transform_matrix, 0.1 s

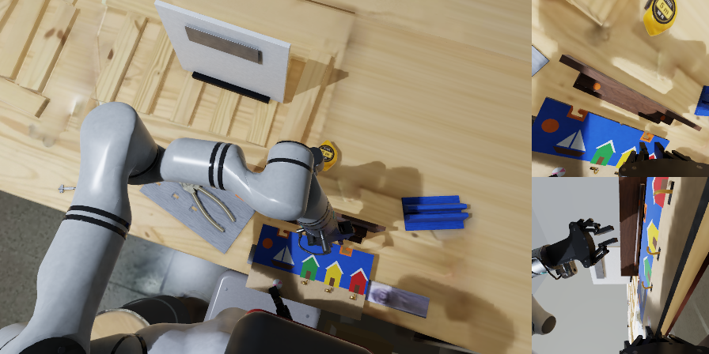R 110 12 27, 74 68 1, 2 0 -100, 5. L 246 -68 94, -8 -39 -92, 51 -81 30, 17. Camera 173 51 794, 21 7 -97, 32 -95 0
right matrix: 0.677 0.023 0.735 0.110 -0.735 -0.004 0.678 0.012 0.019 -1.000 0.014 0.027; gripper: 0.005
left matrix: 0.856 0.510 -0.081 0.246 0.443 -0.807 -0.391 -0.068 -0.265 0.299 -0.917 0.094; gripper: 0.017

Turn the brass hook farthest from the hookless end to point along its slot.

right matrix: 0.678 0.024 0.734 0.111 -0.735 -0.003 0.679 0.012 0.019 -1.000 0.015 0.027; gripper: 0.000
left matrix: 0.929 0.352 -0.116 0.220 0.298 -0.896 -0.329 -0.095 -0.220 0.271 -0.937 0.087; gripper: 0.016
